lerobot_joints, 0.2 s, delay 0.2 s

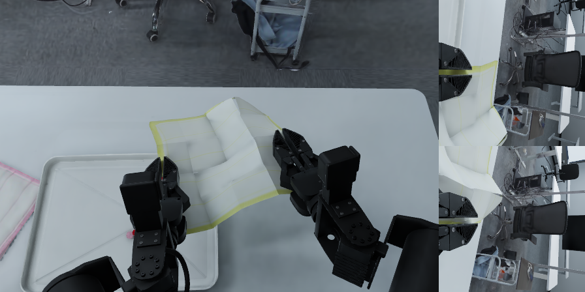R joints -5 -52 28 -138 -58 27 -40, 483 -123 194, 90 29 -34, 31 -95 0, 9. L joints 9 7 -26 -148 34 59 59, 426 98 188, 90 8 -44, 12 -99 5, 9. Camera 152 -3 784, 47 0 -88, 0 -100 0
{"right_j1.pos": -4.7, "right_j2.pos": -52.1, "right_j3.pos": 28.4, "right_j4.pos": -137.7, "right_j5.pos": -58.2, "right_j6.pos": 26.8, "right_j7.pos": -40.0, "right_grip.pos": 9, "left_j1.pos": 9.2, "left_j2.pos": 7.2, "left_j3.pos": -26.1, "left_j4.pos": -147.8, "left_j5.pos": 33.8, "left_j6.pos": 59.5, "left_j7.pos": 59.0, "left_grip.pos": 8}

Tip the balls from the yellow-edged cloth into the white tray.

{"right_j1.pos": -4.2, "right_j2.pos": -60.8, "right_j3.pos": 21.2, "right_j4.pos": -133.3, "right_j5.pos": -68.0, "right_j6.pos": 28.3, "right_j7.pos": -31.9, "right_grip.pos": 0, "left_j1.pos": 1.3, "left_j2.pos": 0.5, "left_j3.pos": -30.9, "left_j4.pos": -138.3, "left_j5.pos": 44.1, "left_j6.pos": 60.1, "left_j7.pos": 72.7, "left_grip.pos": 0}
